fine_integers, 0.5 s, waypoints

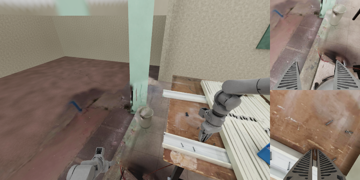R 462 -412 20, 1 0 -100, 16 -99 0, 13. L 423 230 -187, 49 -1 -87, 0 -100 1, 119. Base. Camera 50 26 671, 84 -1 -54, -1 -100 0
46161,-41237,2023,-31313,-2464,-87,1327,42302,22956,-18716,30328,20,7859,11912,0,0,0

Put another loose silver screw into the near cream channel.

46160,-41240,1535,-31312,-2462,-91,1426,42306,22956,-18697,30333,20,7844,11912,-9,0,3
